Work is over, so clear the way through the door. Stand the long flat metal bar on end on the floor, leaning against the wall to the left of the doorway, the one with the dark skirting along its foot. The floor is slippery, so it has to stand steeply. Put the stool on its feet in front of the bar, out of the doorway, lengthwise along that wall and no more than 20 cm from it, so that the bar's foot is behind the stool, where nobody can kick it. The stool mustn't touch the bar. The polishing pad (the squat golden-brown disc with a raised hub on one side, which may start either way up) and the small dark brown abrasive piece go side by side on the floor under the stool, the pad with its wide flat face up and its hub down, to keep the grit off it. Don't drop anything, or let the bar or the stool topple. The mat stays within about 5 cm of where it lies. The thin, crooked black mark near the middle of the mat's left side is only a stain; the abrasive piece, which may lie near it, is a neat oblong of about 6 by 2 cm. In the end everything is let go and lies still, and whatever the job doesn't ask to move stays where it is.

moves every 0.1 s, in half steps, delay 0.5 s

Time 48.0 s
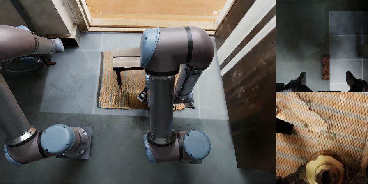C571 R520791344500600499520499402087 L349781406500600500505500600087

hold
hold
hold
hold
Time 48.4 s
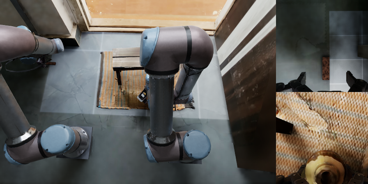C571 R520792345500600500520500402082 L349781406500600500505500600087

R500488500
R500476500
R500464500
R500456500
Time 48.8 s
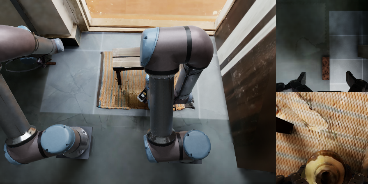C571 R520792345500600500521500402082 L349781406500600500505500600087

R500452500
R500450500
R500456500
R500468500
R500480500
R500488500
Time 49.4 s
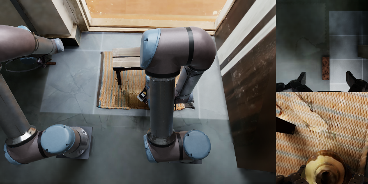C571 R520788345500600500521500402082 L349781406500600500505500600087

R500494500
hold
hold
hold
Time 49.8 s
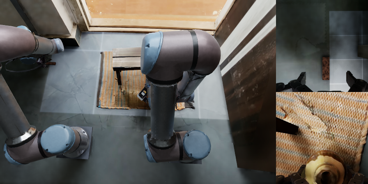C571 R520783344500600500521500402082 L349781406500600500505500600087

R499498497499502502490
R495498491492506507490
R488496479484514514490
R480490468474522525490
